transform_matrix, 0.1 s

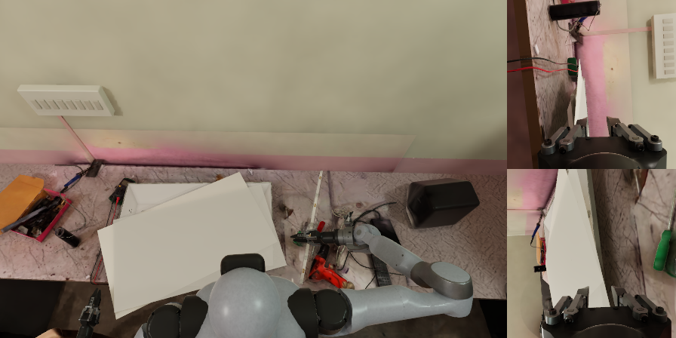R 342 -196 103, 20 89 -41, -13 -40 -91, 32. L 184 592 102, 99 -11 0, 0 -4 100, 27. Camera -129 -27 1360, 55 -1 -83, -6 -100 -3
right matrix: 0.972 -0.128 0.199 0.342 -0.233 -0.396 0.888 -0.196 -0.035 -0.909 -0.414 0.103; gripper: 0.032
left matrix: 0.107 -0.003 0.994 0.184 0.993 -0.041 -0.107 0.592 0.041 0.999 -0.002 0.102; gripper: 0.027

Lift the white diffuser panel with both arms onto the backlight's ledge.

right matrix: 0.971 -0.150 0.188 0.342 -0.233 -0.390 0.891 -0.191 -0.061 -0.909 -0.413 0.101; gripper: 0.033
left matrix: 0.099 0.000 0.995 0.179 0.995 -0.015 -0.099 0.592 0.014 1.000 -0.002 0.096; gripper: 0.026
